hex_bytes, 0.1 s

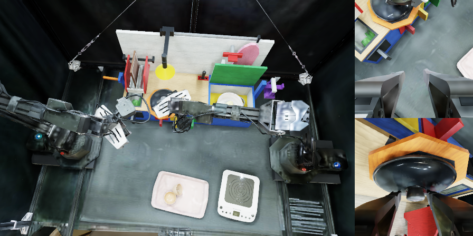R -46 845 430, -34 79 51, -84 -2 -54, 37. L -177 763 264, 36 90 26, 58 1 -81, 25. Camera 990, 1 93 38, 100 -1 0

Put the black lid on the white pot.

7F97FF80380A7F87FFFFF800800800800800800916
